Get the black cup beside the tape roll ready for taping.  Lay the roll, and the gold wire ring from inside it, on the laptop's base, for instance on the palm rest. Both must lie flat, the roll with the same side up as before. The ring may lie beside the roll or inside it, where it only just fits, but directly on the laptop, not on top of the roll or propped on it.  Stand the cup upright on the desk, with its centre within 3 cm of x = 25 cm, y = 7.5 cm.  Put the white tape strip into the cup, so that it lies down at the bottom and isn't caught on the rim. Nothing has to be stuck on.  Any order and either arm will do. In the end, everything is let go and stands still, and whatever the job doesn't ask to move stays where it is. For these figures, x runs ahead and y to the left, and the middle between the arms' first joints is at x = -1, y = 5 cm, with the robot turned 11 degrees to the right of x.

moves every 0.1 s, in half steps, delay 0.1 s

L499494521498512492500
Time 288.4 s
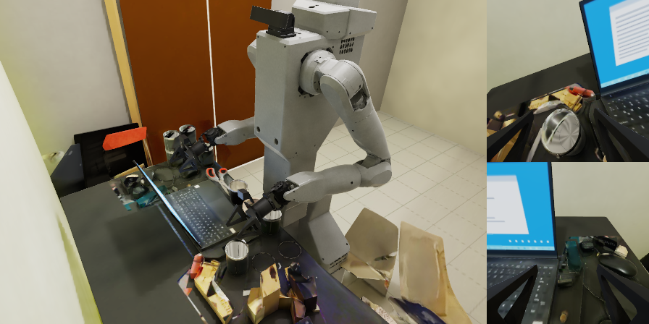C534 R425709543424536445442501581089e559698630 L491705444421534449458530585089e632696519

L497488538493524484500
L499484551489532479494
L501484548488532478494
L503490552489534477494
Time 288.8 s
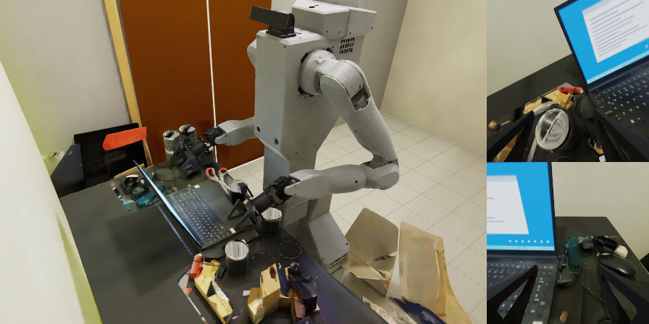C534 R425709543424536445442501581089e559698630 L491703453417542463478537590083e637693510

L505492553489534477500
L509492550488532478495
L510494549489532479500
L511498551489534479495
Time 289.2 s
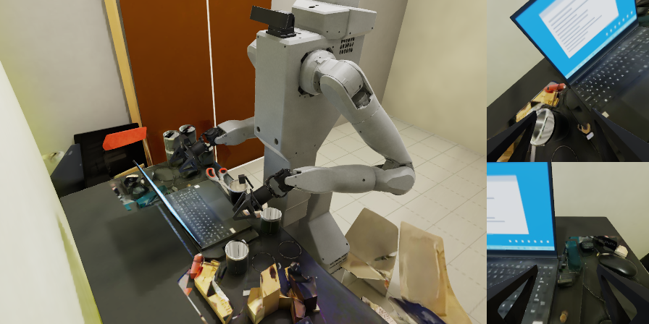C534 R425709543424536445442501581089e559698630 L493704466418554480505542590078e643687494

L511498547487534480500
L513500543487534480495
L516502543489532479500
L517504541489532479495e494468423
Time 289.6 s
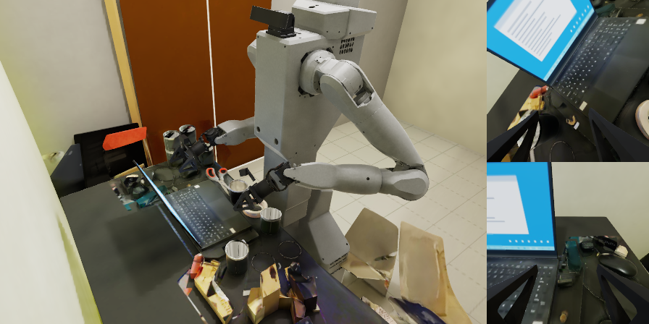C534 R425709543424536445442501581089e559698630 L496705477424565496533544584072e645680478

L517504541487532480500e488470429
L518506539488532481495
L520506540488534481500
L522508533487532480495
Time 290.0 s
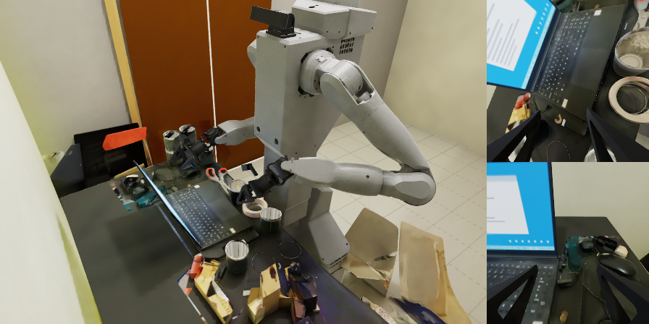C534 R425709543424536445442501581089e559698630 L501709488436576509558541571066e642675465

L522508530488532481500e471478440
L520510529490532482495e470486453
L519512530489532484500
L521516534490532482495
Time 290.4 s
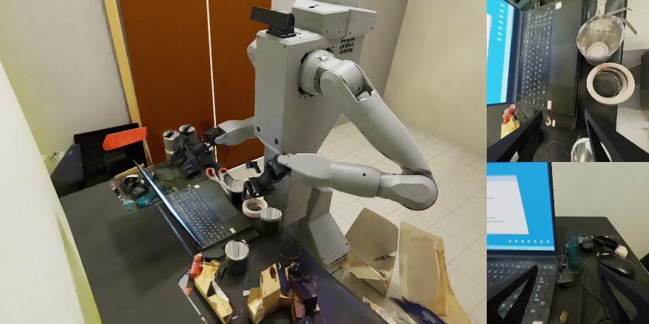C534 R425709543424536445442501581089e559698630 L507713497451585518578533553060e637671455

L522516525487532483500
L518516520487532483495
L519518523489532484500e460514485
L516522519489532484494e461520495
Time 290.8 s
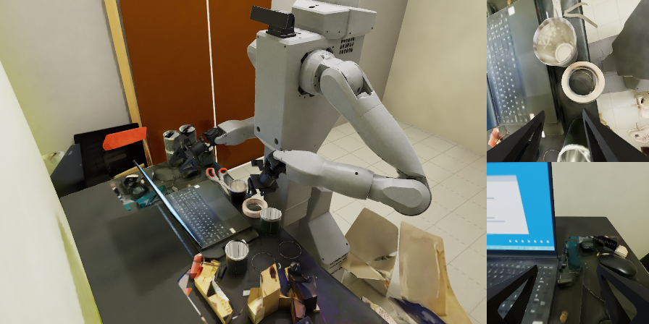C534 R425709543424536445442501581089e559698630 L514717504470593522592523531055e630671449

L517526525490530482500
L520530531493532481495
L512528522491532485500
L501516506494518491500
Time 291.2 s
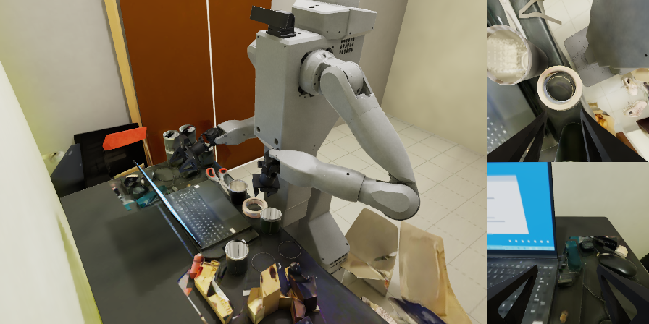C534 R425709543424536445442501581089e559698630 L521724511489597522599510508048e623675449

L496514502493514493500
L504520505494518491500
L508524510495520490500
L498512503496510495500
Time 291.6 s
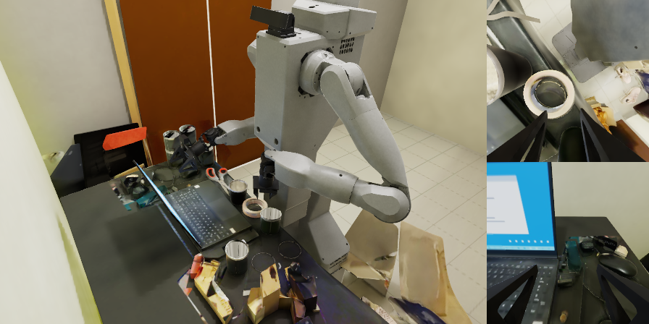C534 R425709543424536445442501581089e559698630 L523728513498598520600502496048e618677448

L496510500497506498500
L498512499e483494485
L500516500498504499500e484490483
L499512497
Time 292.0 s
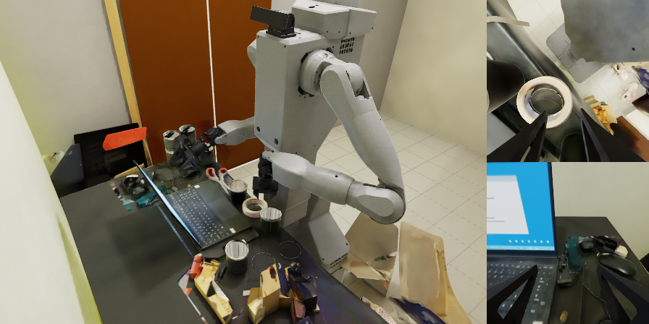C534 R425709543424536445442501581089e559698630 L524731517502598521600500491048e615678448

L497512489496502500500
L500514493
L499512497
L499506497e490494489
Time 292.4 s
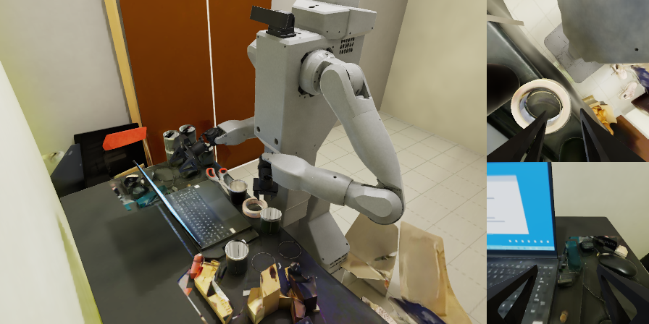C534 R425709543424536445442501581089e559698630 L524733515503598519600499491048e614678447

L496502495e491492488
L494500491
L492498486
L495500490
